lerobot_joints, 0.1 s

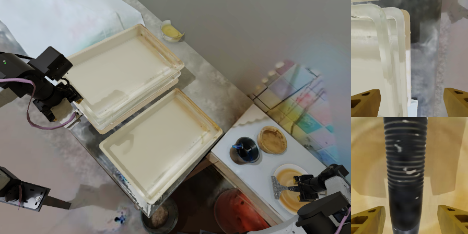R joints -44 122 90 -49 7 32, 301 -714 25, 3 -19 -98, -97 -23 2, 52. L joints -20 85 89 -79 5 101, 273 285 226, 21 -17 -96, -82 50 -26, 61. Camera 0 1 884, 48 -8 -87, 23 -95 22
{"right_j1.pos": -43.7, "right_j2.pos": 122.1, "right_j3.pos": 89.6, "right_j4.pos": -48.8, "right_j5.pos": 7.1, "right_j6.pos": 32.4, "right_grip.pos": 55, "left_j1.pos": -20.3, "left_j2.pos": 84.6, "left_j3.pos": 88.7, "left_j4.pos": -79.4, "left_j5.pos": 4.8, "left_j6.pos": 100.9, "left_grip.pos": 65}

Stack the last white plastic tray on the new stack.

{"right_j1.pos": -42.6, "right_j2.pos": 114.1, "right_j3.pos": 95.4, "right_j4.pos": -61.7, "right_j5.pos": 5.5, "right_j6.pos": 33.8, "right_grip.pos": 55, "left_j1.pos": -33.2, "left_j2.pos": 82.6, "left_j3.pos": 81.4, "left_j4.pos": -69.8, "left_j5.pos": -0.8, "left_j6.pos": 84.3, "left_grip.pos": 65}
